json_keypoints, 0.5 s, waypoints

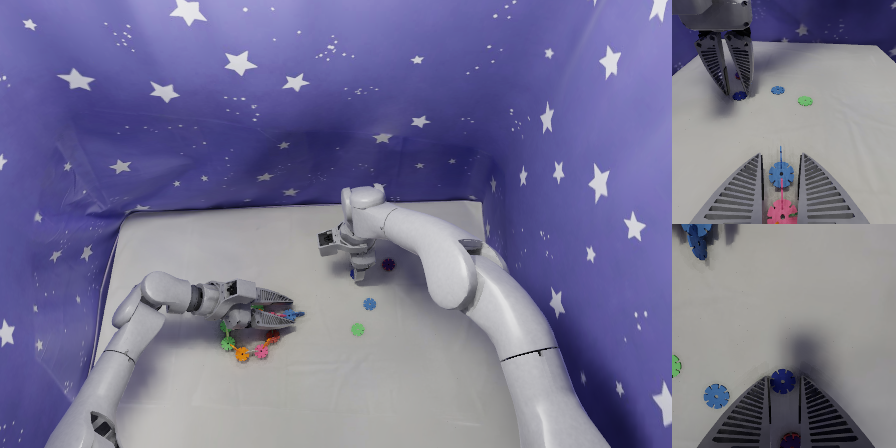R 559 -22 24, 0 0 -100, 99 10 0, 35. L 447 153 44, 6 -76 -64, -100 -8 0, 43. Camera 20 60 1281, 47 -3 -88, -5 -100 0
{"right": {"points": [559.0, -21.4, 143.5, 531.3, -24.5, 23.6, 586.2, -18.8, 23.4]}, "left": {"points": [440.2, 244.1, 121.5, 415.8, 150.2, 44.1, 478.9, 155.1, 44.1]}}

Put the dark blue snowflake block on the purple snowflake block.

{"right": {"points": [558.3, -22.2, 132.6, 530.7, -25.7, 12.7, 585.1, -19.9, 12.5]}, "left": {"points": [440.0, 244.2, 121.4, 415.7, 150.3, 44.0, 478.9, 155.2, 44.1]}}
